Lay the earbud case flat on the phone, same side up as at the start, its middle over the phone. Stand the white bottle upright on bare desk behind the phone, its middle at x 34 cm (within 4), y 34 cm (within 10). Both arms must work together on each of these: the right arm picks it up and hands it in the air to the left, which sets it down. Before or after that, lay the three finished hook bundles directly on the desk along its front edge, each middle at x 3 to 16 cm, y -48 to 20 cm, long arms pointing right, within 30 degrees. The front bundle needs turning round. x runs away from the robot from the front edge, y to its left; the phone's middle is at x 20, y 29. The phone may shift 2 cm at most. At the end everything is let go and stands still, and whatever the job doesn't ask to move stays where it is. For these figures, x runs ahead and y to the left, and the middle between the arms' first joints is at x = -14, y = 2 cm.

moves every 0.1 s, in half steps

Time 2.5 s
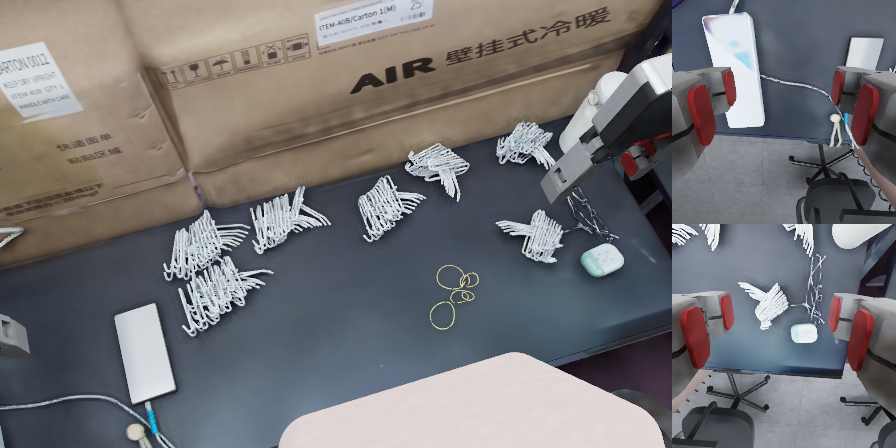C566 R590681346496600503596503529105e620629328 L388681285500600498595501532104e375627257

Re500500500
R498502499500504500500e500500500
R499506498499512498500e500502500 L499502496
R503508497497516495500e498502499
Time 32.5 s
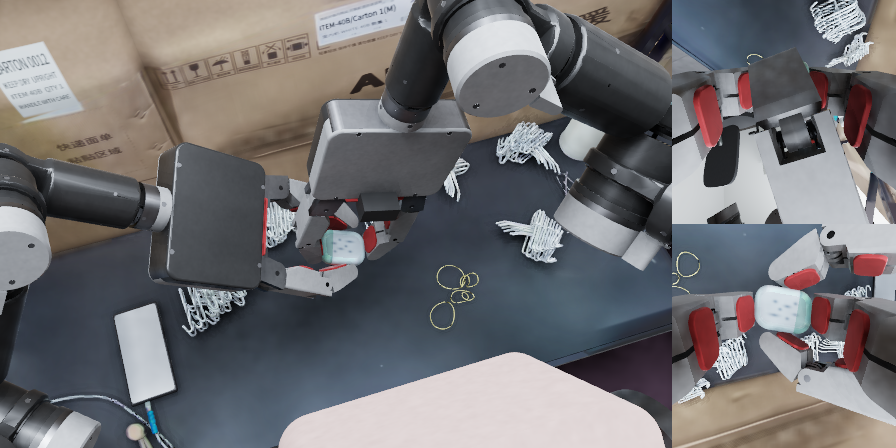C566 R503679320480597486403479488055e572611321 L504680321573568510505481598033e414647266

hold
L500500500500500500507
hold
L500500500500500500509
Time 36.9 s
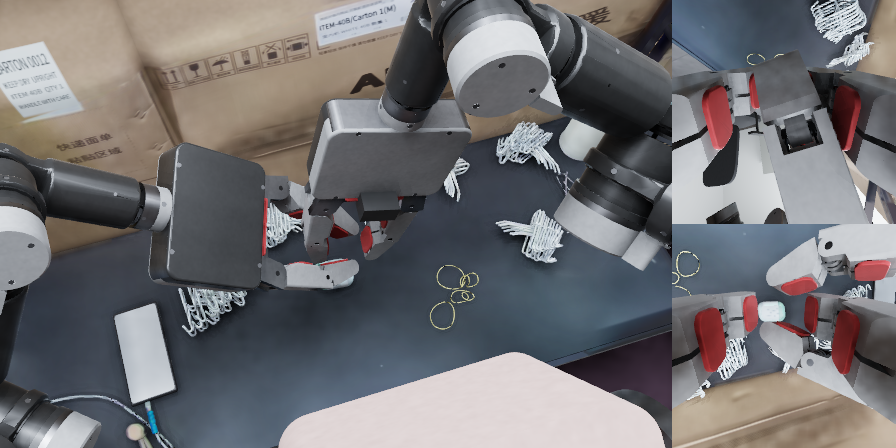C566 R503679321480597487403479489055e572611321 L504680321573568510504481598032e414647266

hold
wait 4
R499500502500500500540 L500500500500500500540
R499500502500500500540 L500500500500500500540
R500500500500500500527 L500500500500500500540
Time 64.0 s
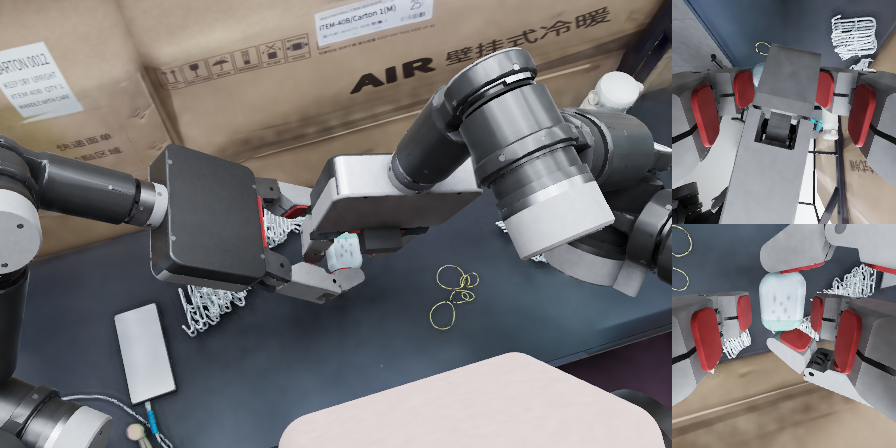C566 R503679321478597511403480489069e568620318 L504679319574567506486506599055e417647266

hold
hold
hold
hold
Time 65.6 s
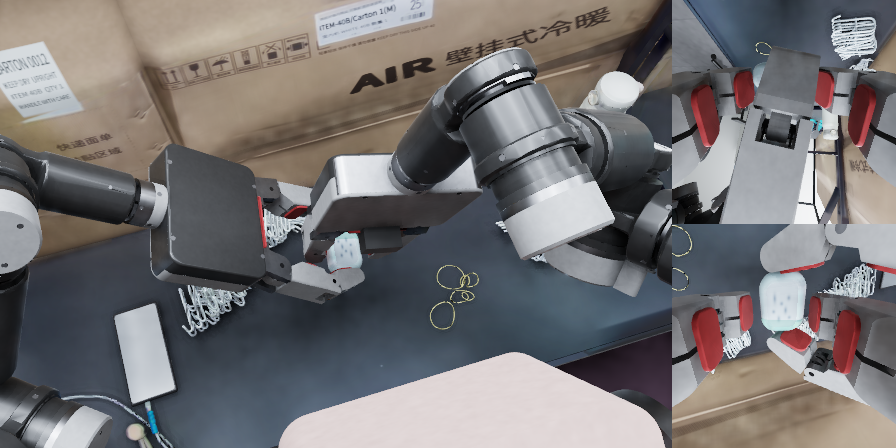C566 R503679321478597511403480489066e568620318 L504679319574567506486506599055e417647266

hold
hold
hold
hold
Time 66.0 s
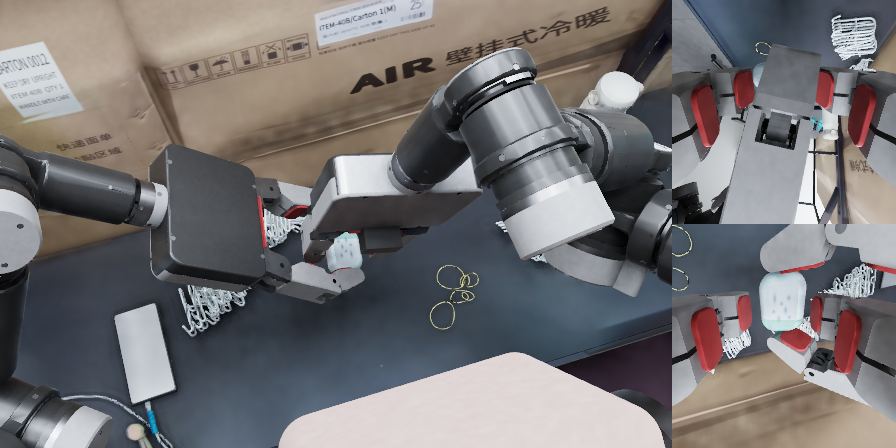C566 R503679321478597511403480489069e568620318 L504679319574567506486506599055e417647266

hold
hold
hold
hold
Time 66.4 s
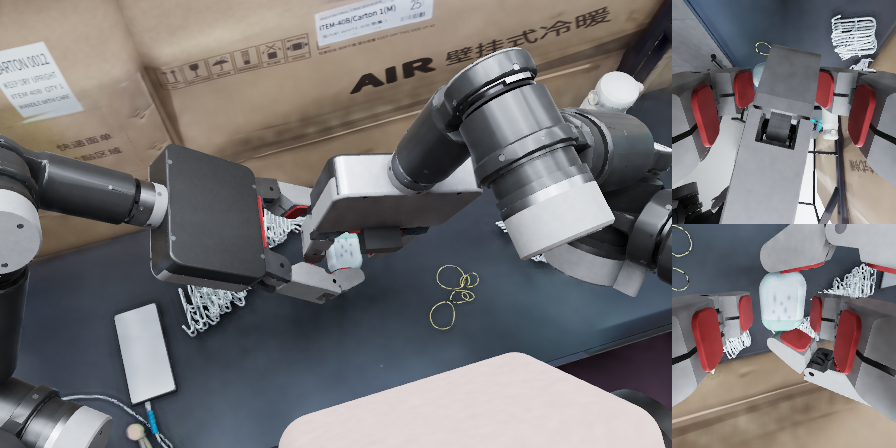C566 R503679321478597511403480489068e568620318 L504679319574567506486506599055e417647266

hold
hold
hold
hold
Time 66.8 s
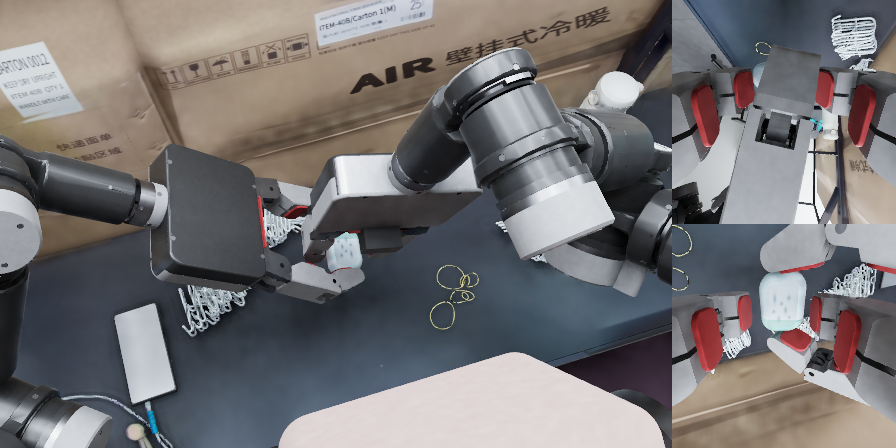C566 R503679321478597511403480489069e568620318 L504679319574567506486506599055e417647266

hold
hold
hold
hold
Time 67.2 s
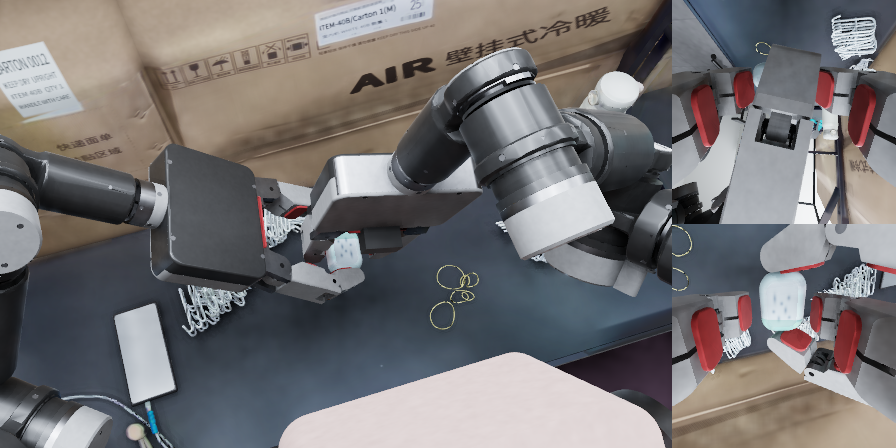C566 R503679321478597511403480489068e568620318 L504679319574567506486506599055e417647266

R510474503
R521446508
R522434511500500500539
R522436509500500500538e517440513
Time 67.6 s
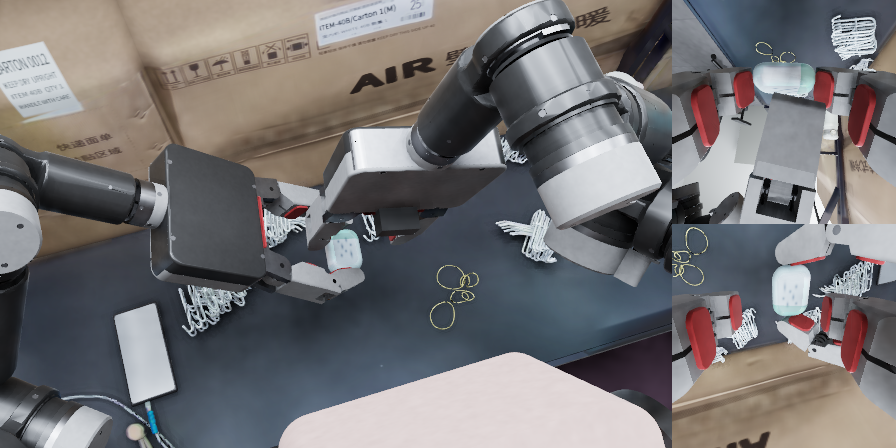C566 R508669322479597510403480489098e568614318 L504679319574567506486506599055e417647266

R511462505500500500514e518458511
R505488506
hold
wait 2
L492504500e497504497
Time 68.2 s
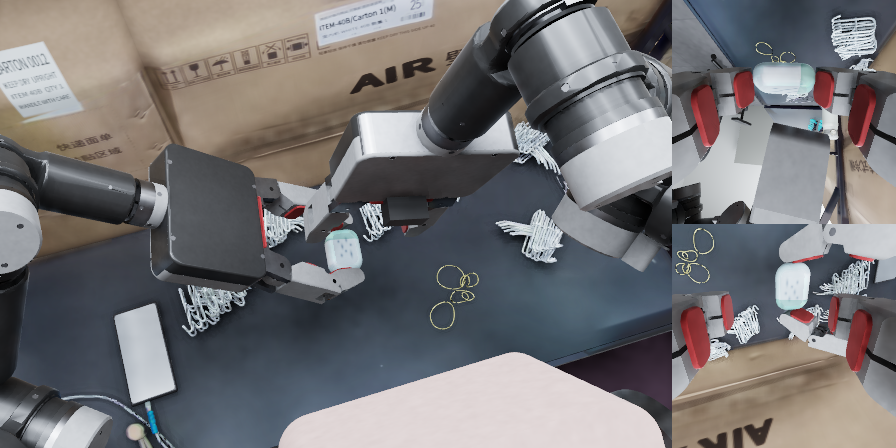C566 R509666323479597510403480489106e570609320 L504679319574567506486506599055e416647266

L471516498497500495500e486514490
L443530496494498492500e473528480
L415544490493494490500e461538468
L394552484491492487500e453546455
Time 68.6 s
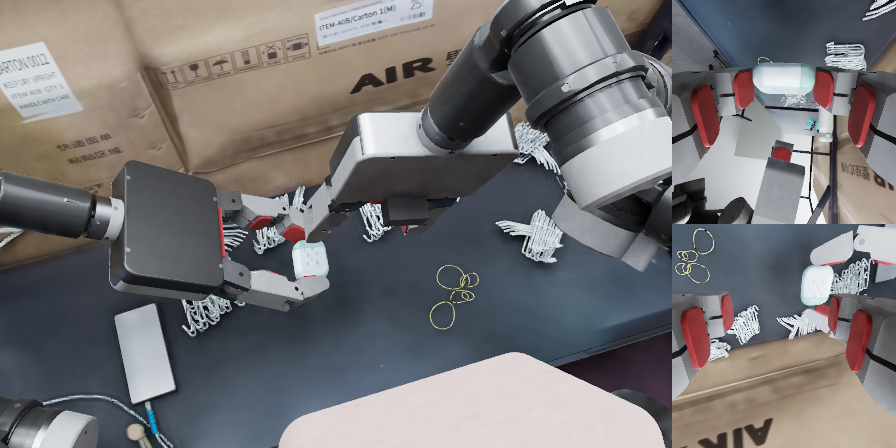C566 R509666323479597510403480489106e570609320 L490685318578562506485510598055e410653261

L379556478494490486500e449546446
L369556470498488485500e448546437
L362554460502486486500e448544429
L360548453505486489500e449538425
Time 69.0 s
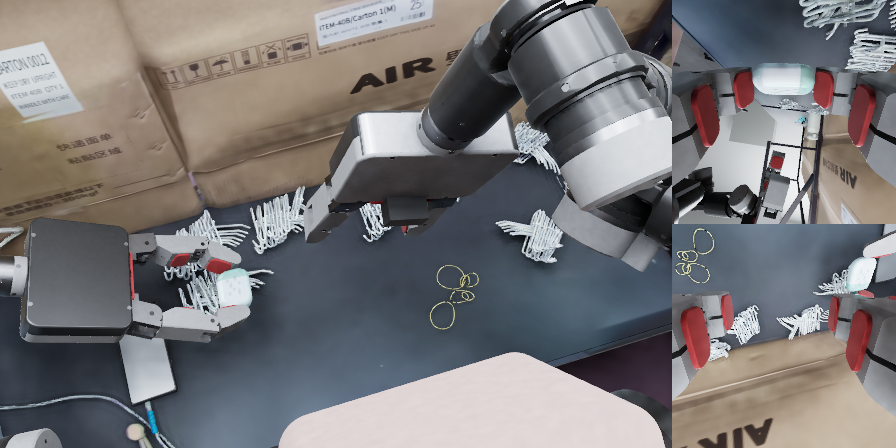C566 R509666323479597510403480489106e570609320 L462697311583554512479512597055e400662248

L365542448509486492500e453530426
L373534449512484495500e460524428
L389524451513486500500e467518434
L409516455512490501500e473510449
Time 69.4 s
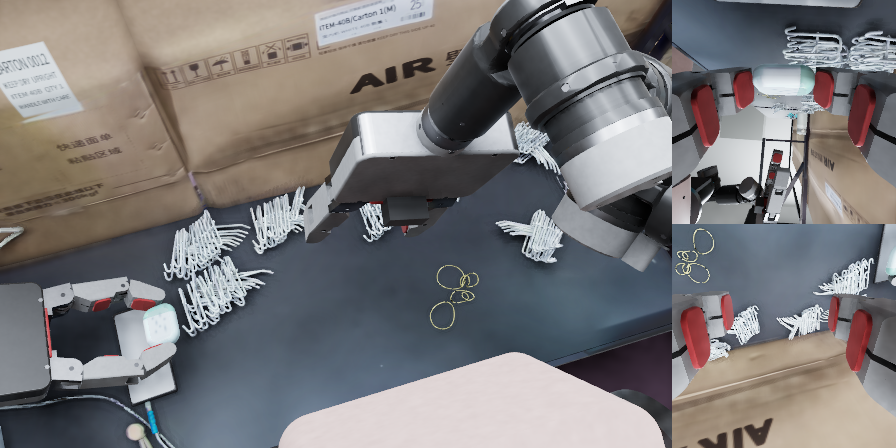C566 R509666323479597510403480489106e570609320 L437703300583550524470504595055e392667234

L431510465510492503500e480506461
L460506480506494502500e490504476
L486504492e496502491
hold
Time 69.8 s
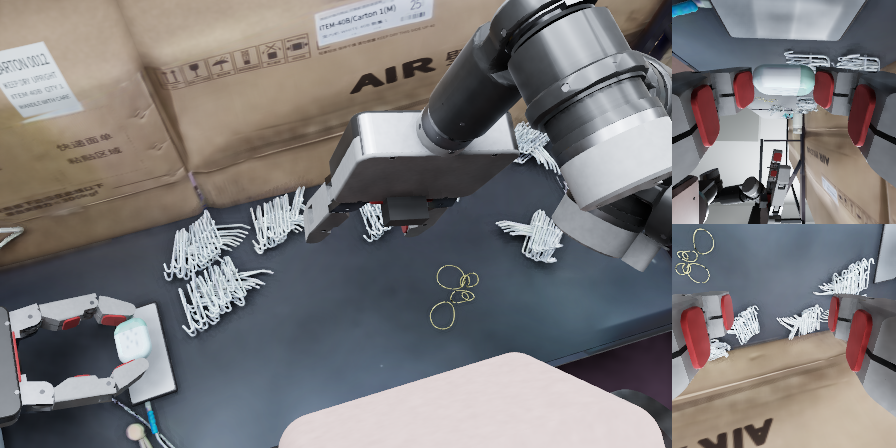C566 R509666323479597510403480489106e570609320 L430704296582550528467500594055e390667229

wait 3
L500502500
hold
L500504500
L500506500
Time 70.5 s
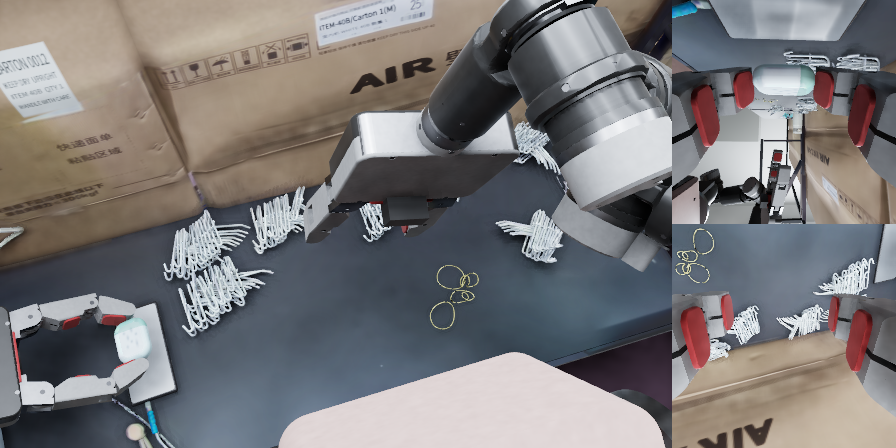C566 R509666323479597510403480489106e570609320 L430705296582550529467499594055e390667229

L500506500
L500506500
L500504500
L500504500
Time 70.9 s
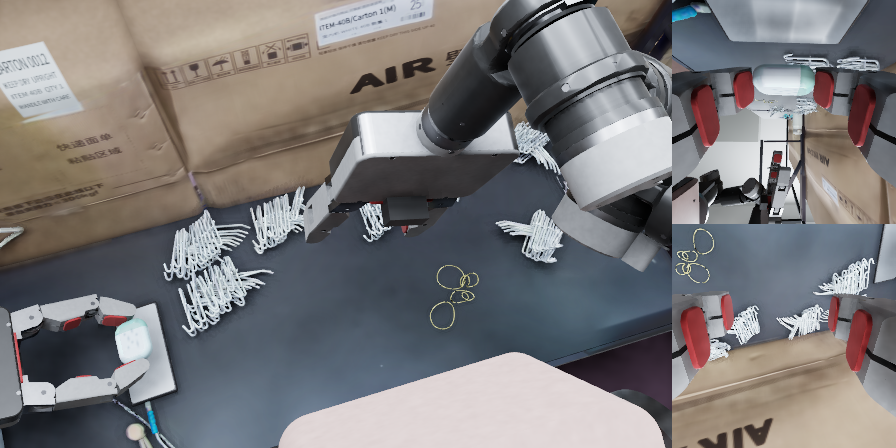C566 R509666323479597510403480489106e570609320 L430706296582550529467499594055e390668229

hold
L500504500
L500506500
L500506500
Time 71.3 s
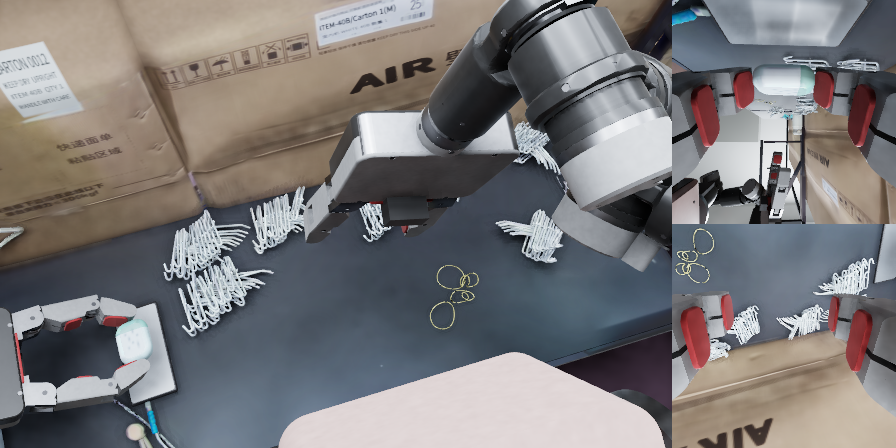C566 R509666323479597510403480489106e570609320 L430707296581550529467499594055e390668229

L500504500
L500504500
L500506500
L500506500
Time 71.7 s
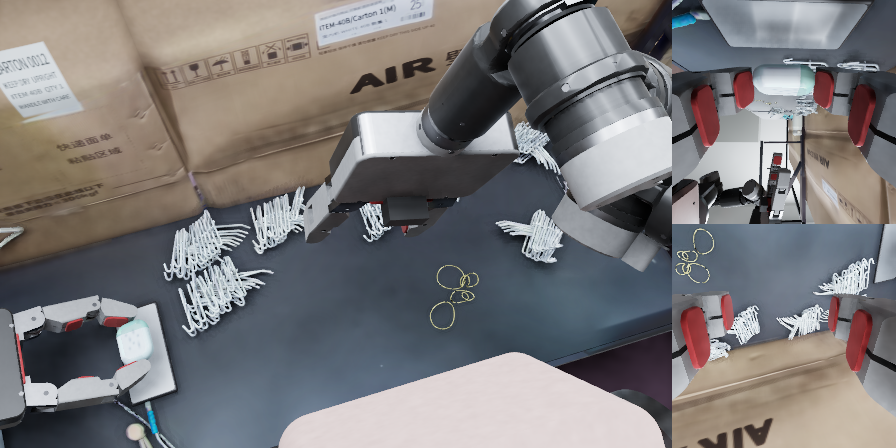C566 R509666323479597510403480489106e570609320 L430707296581550529467499594055e390668228

L500506500
hold
L500504500
L500504500
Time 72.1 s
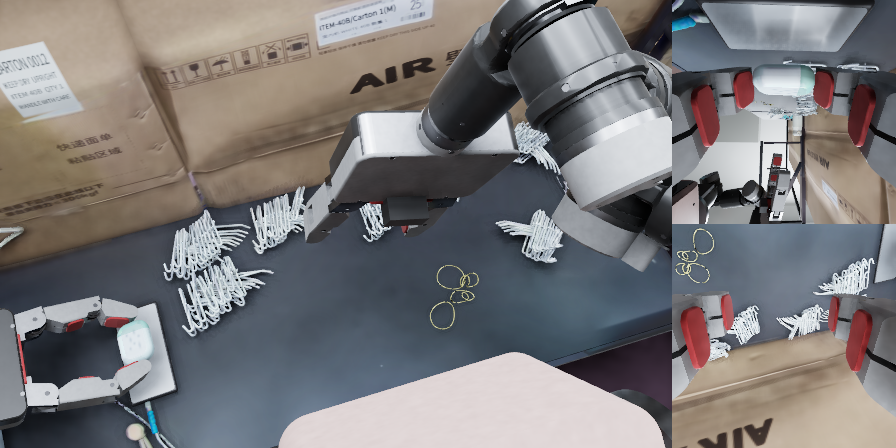C566 R509666323479597510403480489106e570609320 L430708296581550529467499594055e390668228

L500504500
L500506500
L498506499
L500506500
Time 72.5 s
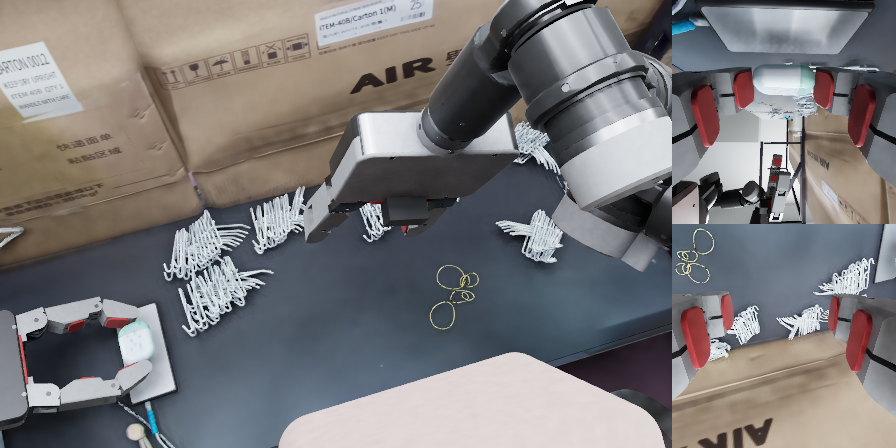C566 R509666323479597510403480489106e570609320 L430709296582550529467499594055e390668228

L500506500
L500506500
hold
L500504500
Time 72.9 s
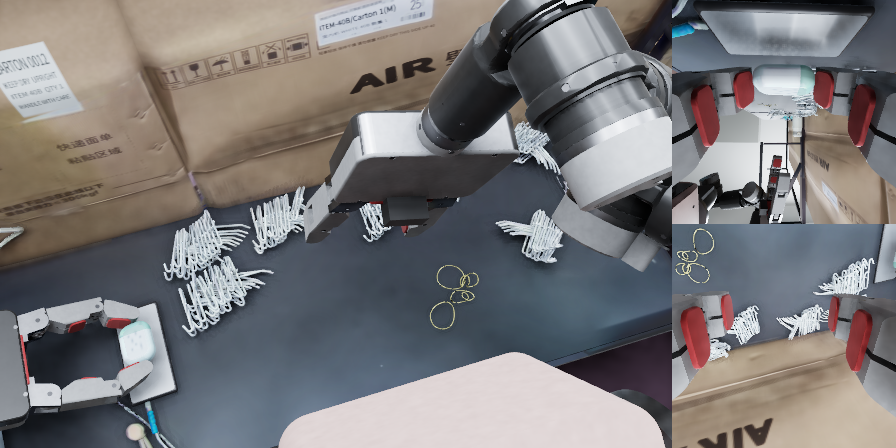C566 R509666323479597510403480489106e570609320 L430710296582550529467499594055e390668228

L500504500
L500504500
L500506500
L500506500
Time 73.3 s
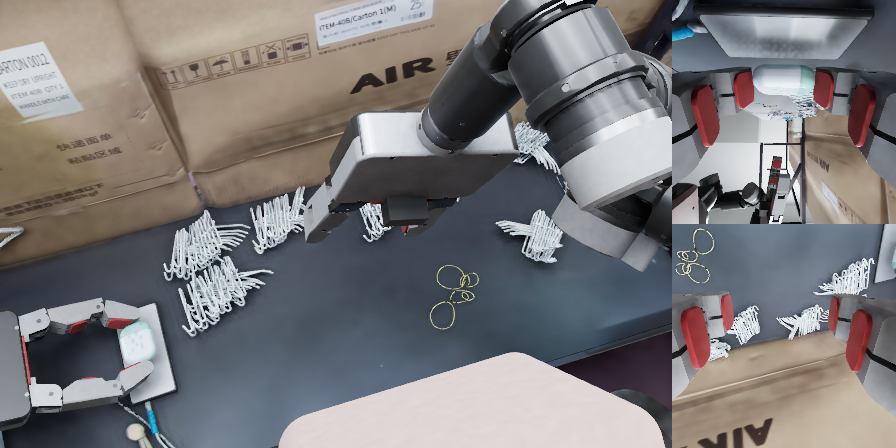C566 R509666323479597510403480489106e570609320 L430711296582550529467499594055e390668228

L501506498
L501506498
L500506500
L500504500
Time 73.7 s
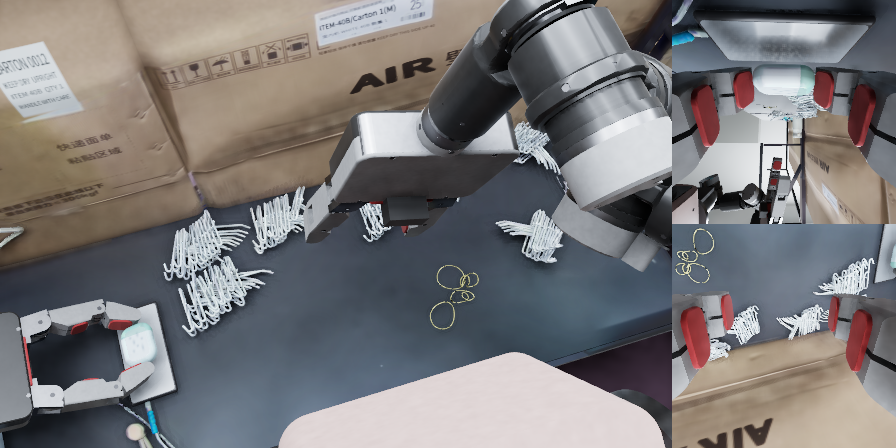C566 R509666323479597510403480489106e570609320 L430712296582550529467499594055e390668228

L500506500
L500506500
L500504500
L500506500
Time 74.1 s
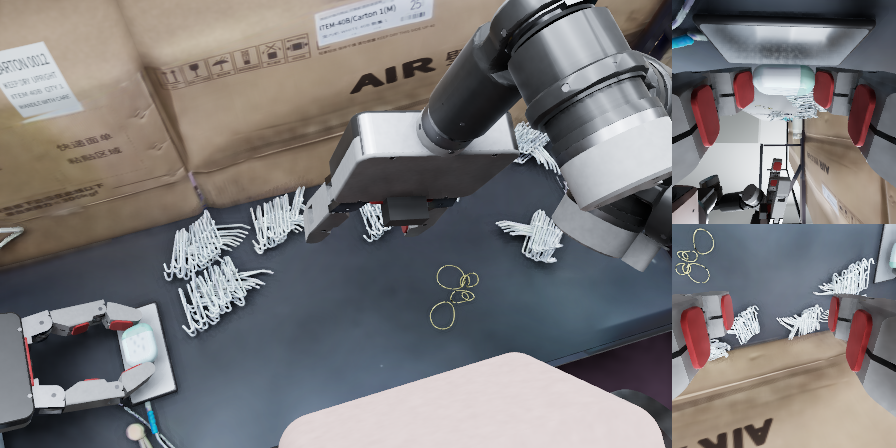C566 R509666323479597510403480489106e570609320 L430713296582550529467499594055e390668228

L500506500
L500504500
L500504500
L500506500
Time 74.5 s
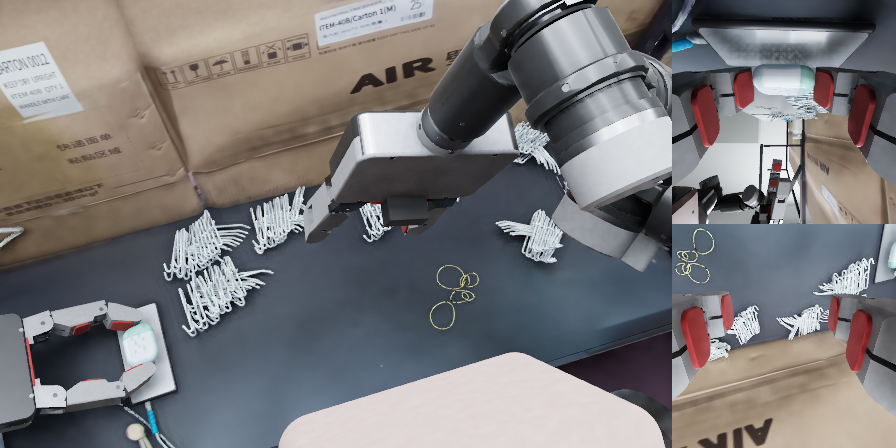C566 R509666323479597510403480489106e570609320 L430714296582550529467499594055e390668227

L500506500
L500506500
L501506498
L501506498
